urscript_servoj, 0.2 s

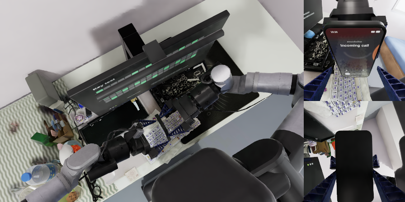R joints -32 -80 53 -112 -154 48 0, 242 -80 226, -10 91 -39, -96 2 29, 77. L joints -68 63 -92 -116 -2 -18 16, 235 -61 199, -10 -94 -32, -96 1 29, 100. Camera 193 6 1014, 20 -12 -97, -52 -85 0
servoj([-0.5605, -1.3950, 0.9288, -1.9567, -2.6907, 0.8355, -0.0057]) # right
rq_move(64) # right
servoj([-1.1797, 1.1010, -1.6115, -2.0315, -0.0279, -0.3118, 0.2827]) # left
rq_move(9) # left

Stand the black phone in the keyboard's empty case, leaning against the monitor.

rq_move(165) # right
servoj([-1.1817, 1.0887, -1.6085, -2.0323, -0.0276, -0.3052, 0.2829]) # left
rq_move(12) # left
